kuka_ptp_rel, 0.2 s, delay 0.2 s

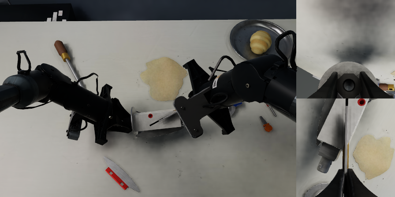R joints 38 99 -67 12 40 -102, 340 -83 133, 32 27 -91, 77 49 42, 3. L joints -2 120 -67 -60 61 -66, 325 72 56, -13 -73 -67, 98 1 -20, 26. Camera 66 22 640, 49 -1 -87, -1 -100 0

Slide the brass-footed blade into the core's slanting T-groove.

R: PTP_REL {A1 -0.12, A2 0.05, A3 0.02, A4 0.08, A5 0.01, A6 -0.26}
R: GRIP(0.0)
L: GRIP(0.4)
